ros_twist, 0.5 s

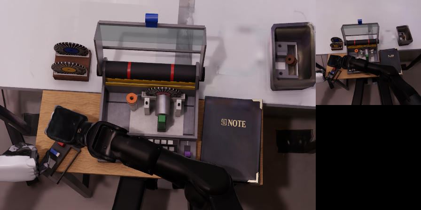R 432 206 62, -19 29 -94, 45 88 18, 15, tips -28 95 159, -33 135 174, -34 100 113, -51 109 108, -69 116 101. L 402 263 73, 77 -28 -57, -36 -93 -5, 37, tips -11 106 153, -10 170 148, 8 124 97, 22 122 94, 44 125 93. Camera 157 -28 1267, 28 -1 -96, -2 -100 0

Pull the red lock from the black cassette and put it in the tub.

right_twist: {linear: {x: 0.000, y: 0.001, z: -0.002}, angular: {x: -0.03, y: 0.15, z: -0.11}}
right_gripper: {position: 0.021}
right_thumb: {thumb_x: 0.000, thumb_y: 0.000, thumb_z: 0.000}
right_index: {index_x: 0.000, index_y: 0.000, index_z: 0.000}
right_middle: {middle_x: 0.000, middle_y: 0.000, middle_z: 0.000}
right_ring: {ring_x: 0.000, ring_y: 0.000, ring_z: 0.000}
right_little: {little_x: 0.000, little_y: 0.000, little_z: 0.000}
left_twist: {linear: {x: 0.001, y: -0.032, z: -0.015}, angular: {x: 0.02, y: -0.05, z: -0.12}}
left_gripper: {position: 0.042}
left_thumb: {thumb_x: 0.000, thumb_y: 0.000, thumb_z: 0.000}
left_index: {index_x: 0.000, index_y: 0.000, index_z: 0.000}
left_middle: {middle_x: 0.000, middle_y: 0.000, middle_z: 0.000}
left_ring: {ring_x: 0.000, ring_y: 0.000, ring_z: 0.000}
left_little: {little_x: 0.000, little_y: 0.000, little_z: 0.000}
